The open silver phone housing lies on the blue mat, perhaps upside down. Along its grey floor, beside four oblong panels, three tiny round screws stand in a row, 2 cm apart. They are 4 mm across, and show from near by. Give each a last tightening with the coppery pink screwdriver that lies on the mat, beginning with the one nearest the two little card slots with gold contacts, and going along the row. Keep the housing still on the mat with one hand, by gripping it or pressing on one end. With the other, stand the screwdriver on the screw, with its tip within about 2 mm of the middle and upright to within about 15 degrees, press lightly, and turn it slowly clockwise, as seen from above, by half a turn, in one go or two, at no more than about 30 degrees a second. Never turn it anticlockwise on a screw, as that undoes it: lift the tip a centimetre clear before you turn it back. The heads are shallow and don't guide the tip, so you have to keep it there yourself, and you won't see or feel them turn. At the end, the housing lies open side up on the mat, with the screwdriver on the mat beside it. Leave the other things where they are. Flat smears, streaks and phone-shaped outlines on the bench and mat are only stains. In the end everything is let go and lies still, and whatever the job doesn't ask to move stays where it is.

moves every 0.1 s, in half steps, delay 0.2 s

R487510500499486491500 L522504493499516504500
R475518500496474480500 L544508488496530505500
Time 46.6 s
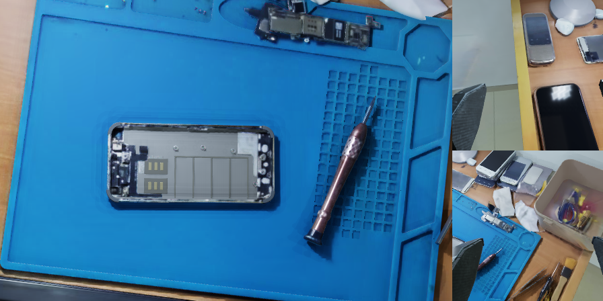C582 R568630267466561572592505539083e573625203 L448655283523559577597495475083e455646215

R468524502494464473500 L560510484496542507500
R466522501495462471500 L565508484497546508500
R466524501497460472494 L563512481499546508500
R466526499497462472494 L564514479499546508500e472494484
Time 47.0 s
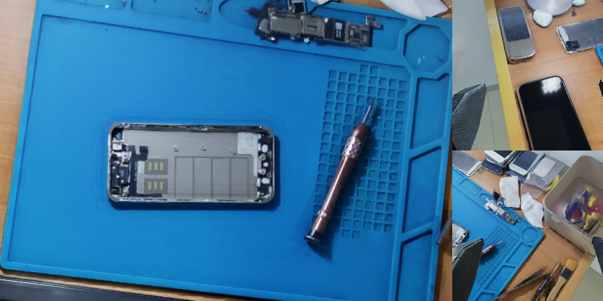C582 R564633267462566565585497552083e574623203 L455656281534562571591497459083e453646213

R466526499497460472494e515472499 L567516478500546506500e472494484
R467526497497460472500e518468502 L570518475499546504500
R463524496496458475500 L574518474502546501500
R465526497498460476500 L568522472502544501500
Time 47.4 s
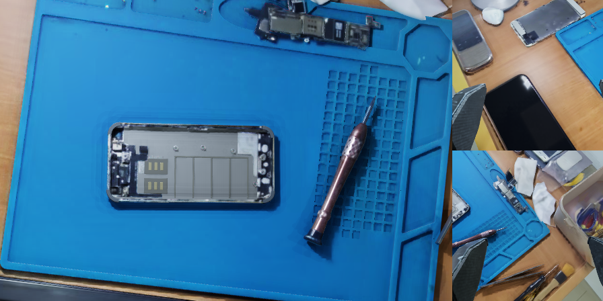C582 R558638267461575553569485571075e576620203 L466659277550564558576499435083e450646211

R470526496498462474500 L567522470503546499500
R473524497501462473500 L568524468503546497500e488496492
R474522495500460475494 L568524466504546495500e485496493
R474522495500458475494 L567524464505544491500
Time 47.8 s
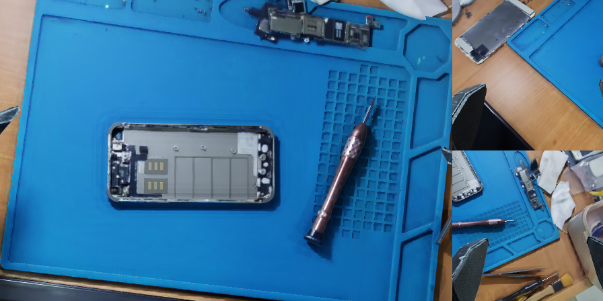C582 R552643265461583541547479586075e578616204 L478663272564564543556499417083e449646209

R475524494500460475495 L565522463504544489500
R477526492500460475500 L562520462504544487500
R478526490500460475500 L560518459503542484500
R480524491500458475500 L560514461504542482500
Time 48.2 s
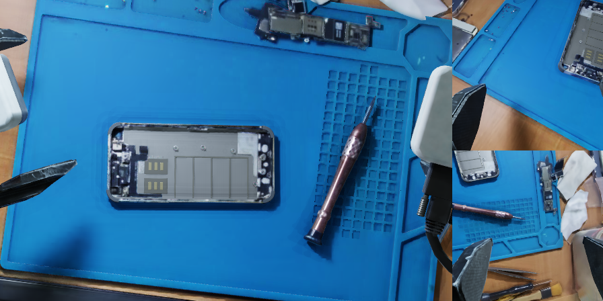C582 R548648264466589531521475595068e580612208 L490668265576560525532499405083e448645208

R480524489502458475495 L558512460505542480500
R483524488502458475495 L556510460503542480500e497496522
R484524486501458477500 L537506472501528485500e492496518
R486524487499458477500 L517500487501512492500
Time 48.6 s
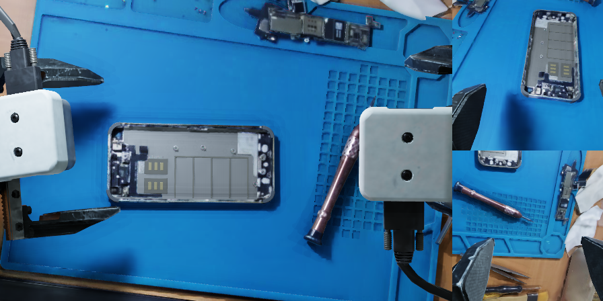C582 R544653261473594522490475596063e580610212 L501672257586551502504498400083e449645210

R488524485499458477500 L504496499
R490524486501458477500 L501494504
R493526483501458477494 L499494504
R492524485501456477494 L499494504
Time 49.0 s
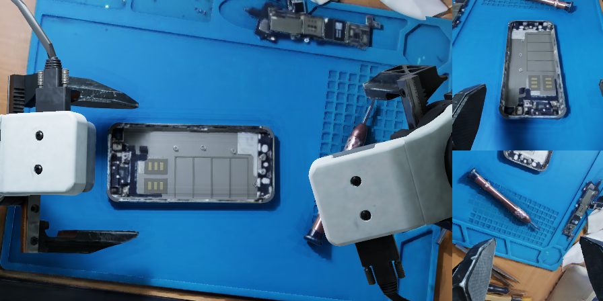C582 R542657259480597516466478591063e580609216 L503673254588548497498498400083e448645211

R492524485501456477495 L499496504e487494506
R492522485501456479500 L499496504e485494506
R496524482501456479500e496496518 L502496501
R497522484500456481500e496496518 L504496499
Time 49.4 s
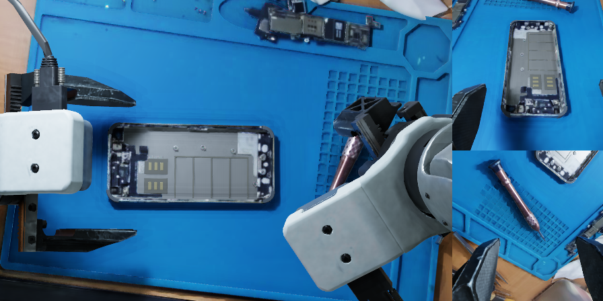C582 R540662256490599512441484579056e579610219 L503672255588548498498498400083e447645211

R499514489500472487500
R499512489501474490500
R496510492501474490500
R496510492501472490500
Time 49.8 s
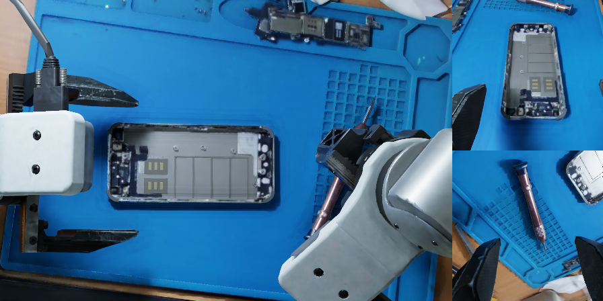C582 R540665252497599510423492563056e578610221 L503672255588547498498498400083e447644212

R497506497503482492500
R499506497502484494494
R497506497502482494494e497494514
R496508494501478492500e497492516
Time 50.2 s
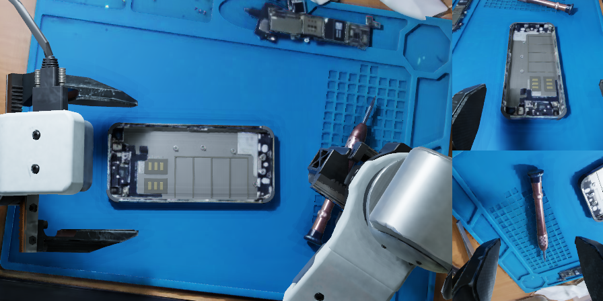C582 R540667251501600510416496553054e578610222 L503672255588547498498498400083e446644212

R498510493501478492500
R496506492500484494500
R496502499501490498500
R495498503
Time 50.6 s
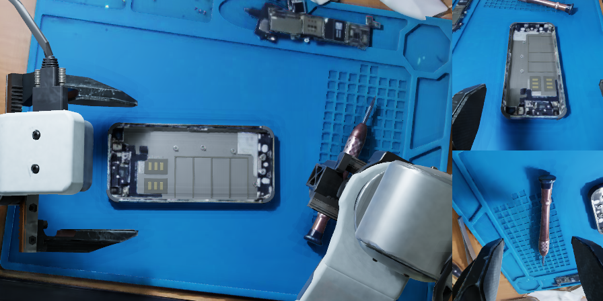C582 R541669249505599510410500544050e577610224 L503672255588548497498498400083e446644212

R496496505
R498496506
R496496505
R497498503
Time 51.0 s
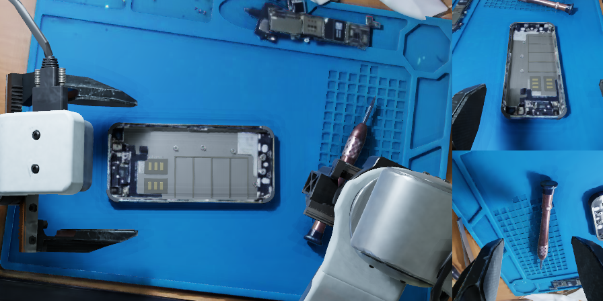C582 R540669249505599510409501541050e577610224 L503672255588548498498498400083e446644212

hold
hold
hold
hold
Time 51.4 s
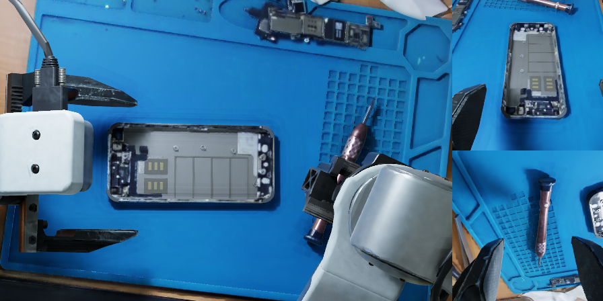C582 R540669250505599511409500541050e577611224 L503672255588548498498498400083e447644212

R501504509513500494493 L505506504
R504510518527500488493 L509514505
R508514526537502485490 L513524506
R509516529539502484494 L513530504
R509518529540500482491 L509526503
R511520529540500482493 L504520499
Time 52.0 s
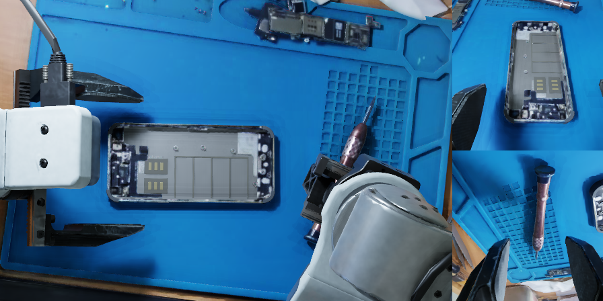C582 R540671253511596525409500541040e576614223 L505674256588547498498498400083e447645213

R512514521526500486500 L501512498
R511512516523500489500 L503510499
R508514513520502490500 L503510499
R506516513520502490500 L503510499
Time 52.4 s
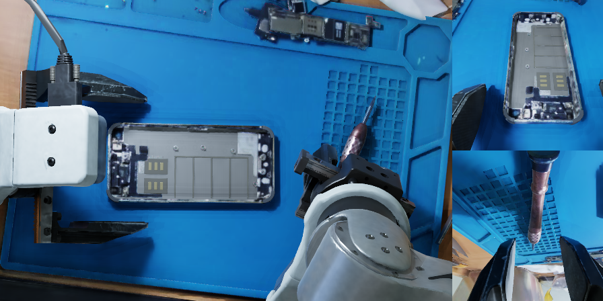C582 R541674257519587545408500540032e573621221 L505677256588548498498498400083e448645214

R505512510516500491500 L503508499
R505512504509500492500 L503506499501500498492
R504514499 L503504499501500498492
R503512497 L503502499500500500484
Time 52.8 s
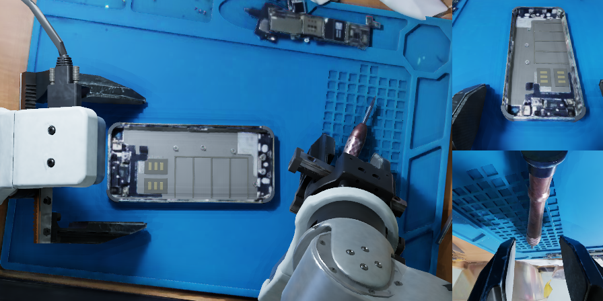C582 R542676259523582552409500541032e572624219 L505678256588548498499498400081e449645214

R501512496 L503504499498500499484
R499512496 L503504499498500499484
R500510494 L501504498500500500484
R500510494 L499504496499500502484
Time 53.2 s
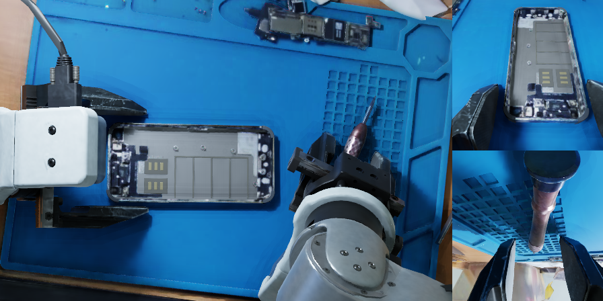C582 R542678260525581553409501541032e571625219 L505678257588547499499499400061e449645214

R502510494500498500492e500498506 L499504496499500502485
R502508494498498499492e500496506 L501504496500500500492
R503508492498498499484 L501504498498500499492
R505508491496500499485 L499504497498500499492
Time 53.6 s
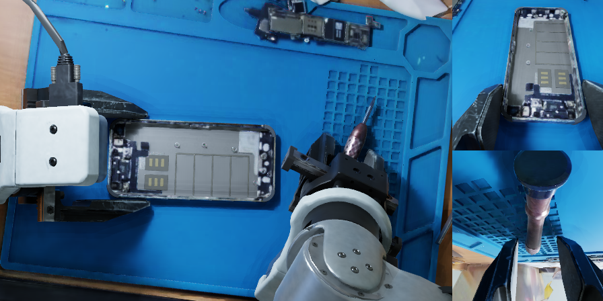C582 R542678260524580555408499540025e571625220 L505678257588547499499499400057e449645214

R503508491496500499487 L499504497
R501506490496500499491
R501506490496500499491
R501506490496500499495
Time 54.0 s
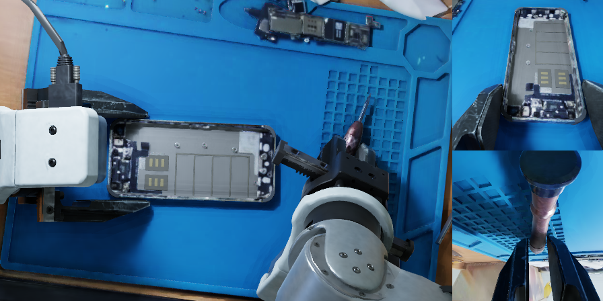C582 R542678260524580555409499541012e571625220 L505678257588547499499500400057e449645214

R501506490496500501495
R501506492496500499495
R501506492
R501506492
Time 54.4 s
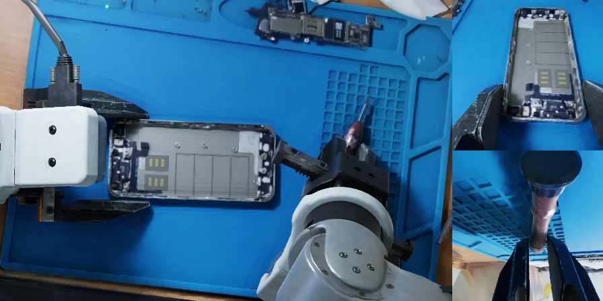C582 R542678260524580555409499541012e571624220 L505679257588547499499500400057e449645214

R500504494
R500504494
R500504494
R500504494
R500504494
R500504494
R500504494
R500504494
R500504494
R500504494
R500488494
R500472494
R509466492495504515490
R516462503497510533490
R519464506497516541490 L499492497
R511464506495518545490 L498480499
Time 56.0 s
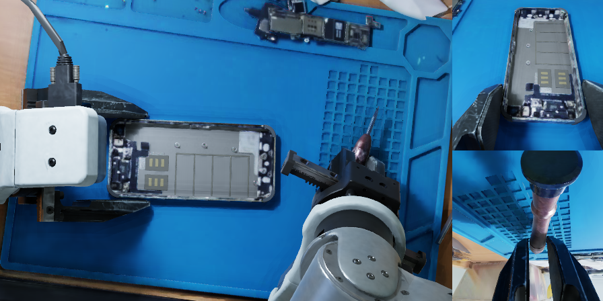C582 R544676257522583551409499542012e574621219 L505679257588547499499500400057e449645214

R506466508497518541490 L528474510499502502490
R506468508498518537490 L554470527504506501490
R499476510501512528490 L550476527506504500490
R501476511502514526490 L552486528504504499490
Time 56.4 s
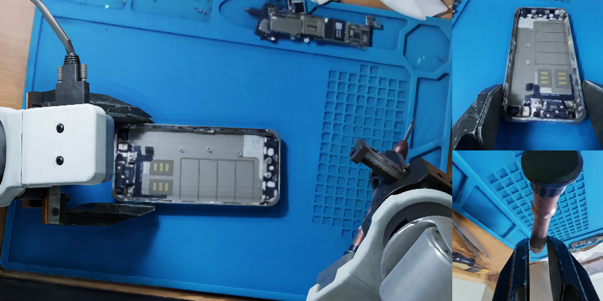C582 R548672256508590544416482552011e580609216 L508677257588548497499496400057e450645214

R501474511501516528490 L561494531504504499490
R505476510501514522490 L552492528504504499490
R501474511501516523490 L541502522504504501490
R499472508501520528490 L542506525504504499490
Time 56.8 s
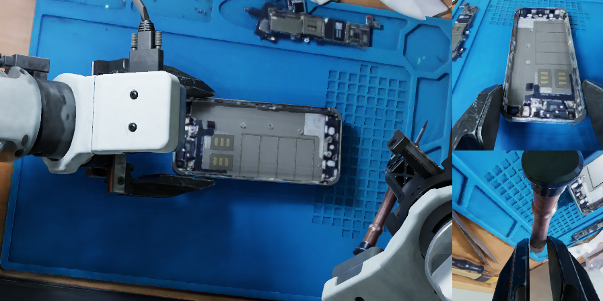C582 R549669256498591541425471560011e581602214 L518675261588548494496496400057e456645221

R502470507500526532490 L533502522507502498490
R497470509501528534490 L516500514507502498490
R494470511501530534490 L505496510507502498490
R494472511501532534490 L505498510507500498490
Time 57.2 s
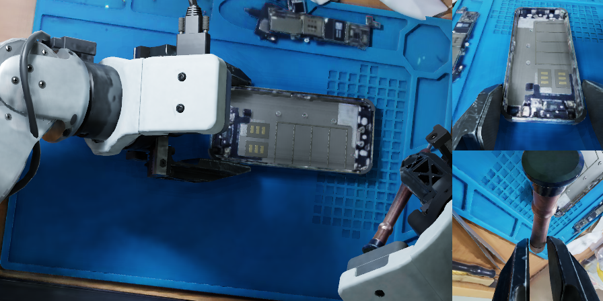C582 R550666255488591540439462570011e581594213 L524678263587549493494495400057e461644226

R492474510502534532490 L503498510
R492476512502534532490 L501500509
R492478510502534530490 L498504506
R492480512502534530490 L496506505
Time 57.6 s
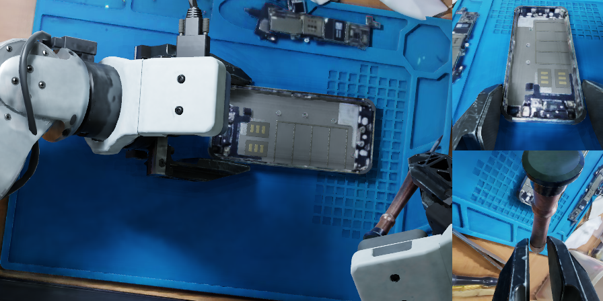C582 R549662255478588541463453580011e581588212 L524678263587548493493498400057e461644226

R494482513503534528490 L496504505
R492482512503534528490 L496504505
R492484512504536527490 L496504505
R492486512502536526490 L496504505
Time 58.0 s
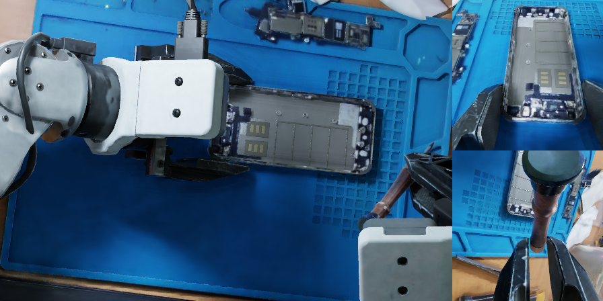C582 R547660255471584546490449586011e580585212 L524678263588548493492499400057e461644226

R489490509502536526490 L496504505
R489492509499536527490 L496504505
R487492508499536527490 L496504505
R486492510499536527490 L496504505
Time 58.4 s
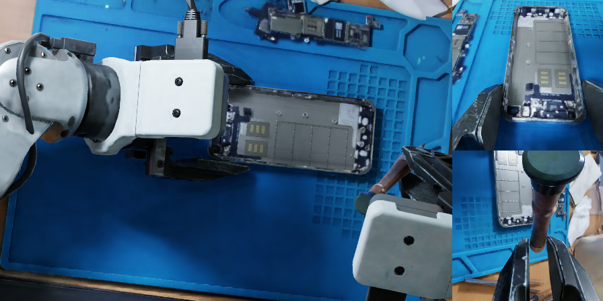C582 R546658256469579553517450585011e580585212 L524678263588547493492499400057e461644226

R484494509501536528490 L496504505
R486496510501536528490 L496504505
R486496510499534527490 L496504505
R485496512499534527490 L496504505
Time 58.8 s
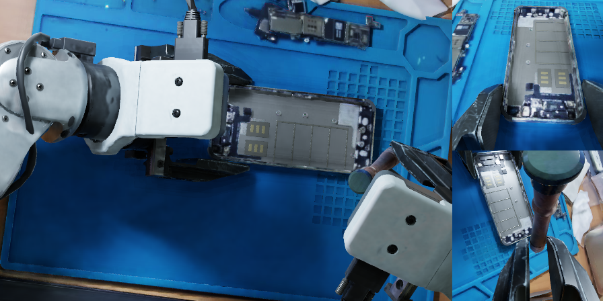C582 R543658257468574560544456578011e581588211 L524678263588547493492499400057e461644226

R483498513500536525490e506542483 L496504505
R481498513498536525490e505550480 L496504505
R483496518501536523490 L496504505
R484492522501534522490 L496504505
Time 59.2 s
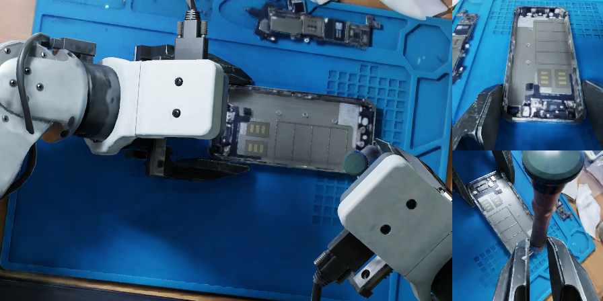C582 R539660257470570565570470565011e582596209 L524678263588547493492499400057e461644226

R482498517499534523490 L496504505
R480500516499534523490 L496504505
R480502514499532521490 L496504505
R484502511498528518490 L496504505
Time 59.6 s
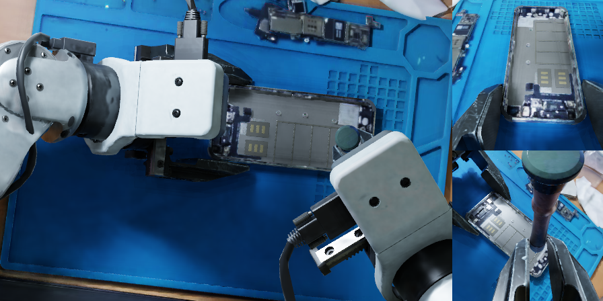C582 R536660260474567570585481549011e581604207 L524678263588547493492499400057e461644226

R489502509497524514490 L496504505
R490502509499520510490 L496504505
R490504509499516508490 L496504505
R491504508499516508490 L496504505
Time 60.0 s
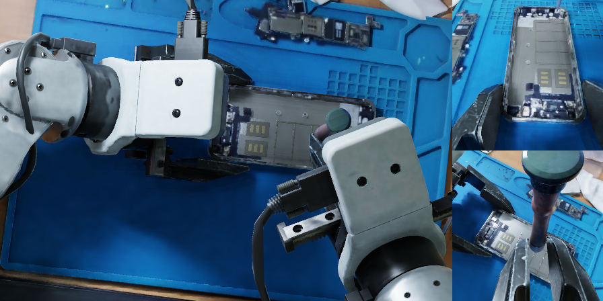C582 R533661261480565573594493532011e579613206 L524678263588547493492499400057e461644226

R491504508499516508490 L496504505
R493500508500512506490 L496504505
R497496508 L496504505
R500494506 L496504505
